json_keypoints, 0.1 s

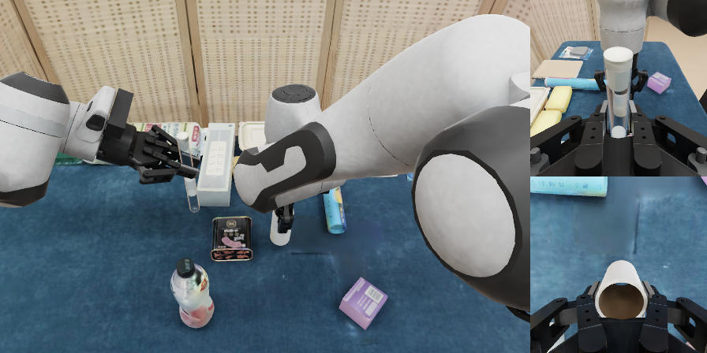R 499 -11 110, 0 1 -100, -99 -14 0, 45. L 480 169 276, 13 -86 -49, -99 -15 0, 20. Camera -9 -3 799, 67 4 -74, 8 -100 2
{"right": {"points": [499.6, -12.3, 229.6, 531.6, -6.6, 109.5, 466.9, -15.8, 109.6]}, "left": {"points": [464.4, 272.8, 334.0, 459.6, 166.0, 275.7, 499.5, 171.9, 275.6]}}

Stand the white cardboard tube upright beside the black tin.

{"right": {"points": [500.2, 16.7, 215.5, 512.7, 19.0, 95.5, 487.7, 15.5, 95.5]}, "left": {"points": [464.3, 272.7, 333.8, 469.5, 167.4, 275.5, 489.4, 170.4, 275.5]}}
